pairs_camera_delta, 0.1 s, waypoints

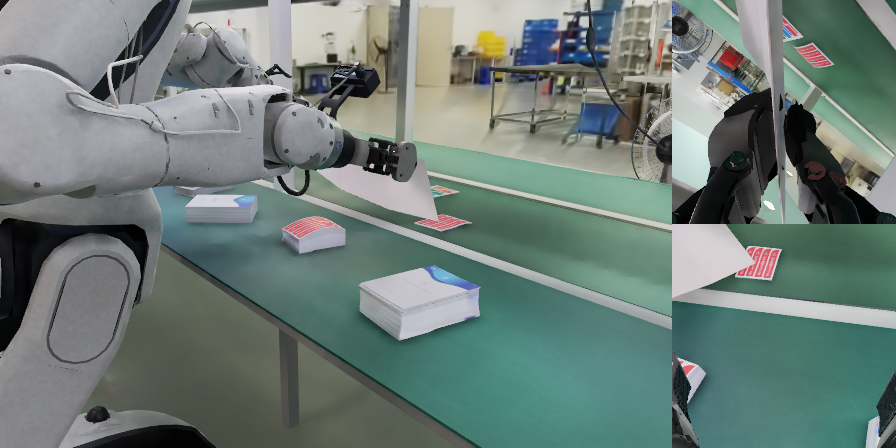R 76 -104 891, 62 4 78, 76 21 -62, 120. L -50 -185 1150, 67 46 58, -74 45 49, 2. Camera 370, 0 -95 -31

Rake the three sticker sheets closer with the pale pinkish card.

L: position x=+18 y=-39 z=-9 rotation rx=-0.3 ry=+8.1 rz=+2.9 grip=-2
